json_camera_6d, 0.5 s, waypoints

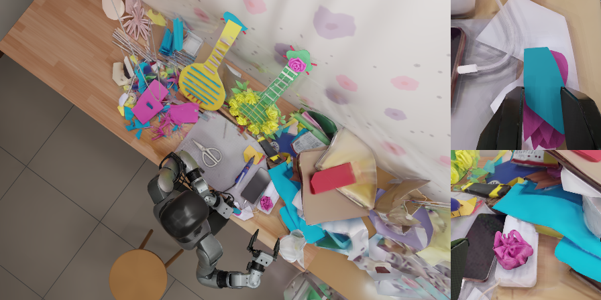R 167 340 1166, 38 -86 33, 91 42 3, 82. L 35 268 1331, 69 43 58, -55 83 4, 21. Camera 1373, 0 -8 -100
{"right": {"position": [0.167, 0.340, 1.166], "rotation": [0.160, -0.291, -0.943, 0.909, 0.416, 0.026], "gripper": 0.082}, "left": {"position": [0.035, 0.268, 1.331], "rotation": [0.470, 0.349, -0.810, -0.549, 0.835, 0.041], "gripper": 0.021}}

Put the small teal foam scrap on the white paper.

{"right": {"position": [0.167, 0.340, 1.166], "rotation": [0.160, -0.290, -0.944, 0.909, 0.415, 0.027], "gripper": 0.082}, "left": {"position": [0.033, 0.266, 1.313], "rotation": [0.467, 0.354, -0.810, -0.557, 0.830, 0.042], "gripper": 0.043}}
